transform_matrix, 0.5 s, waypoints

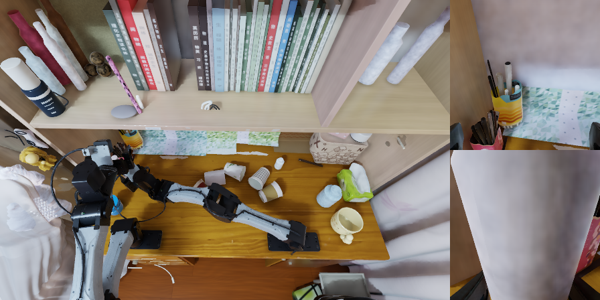R 267 403 77, 50 85 -18, 86 -51 0, 51. L 241 344 299, 97 14 -21, 14 -99 0, 86. Camera -150 -37 911, 54 0 -84, 1 -100 1
right matrix: 0.095 0.862 0.498 0.267 0.157 -0.506 0.848 0.403 0.983 -0.002 -0.184 0.077; gripper: 0.051
left matrix: 0.213 0.139 0.967 0.241 0.026 -0.990 0.136 0.344 0.977 -0.003 -0.214 0.299; gripper: 0.086

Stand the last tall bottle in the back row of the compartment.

right matrix: 0.109 0.869 0.484 0.269 0.196 -0.496 0.846 0.401 0.975 0.003 -0.224 0.067; gripper: 0.010
left gripper: 0.087
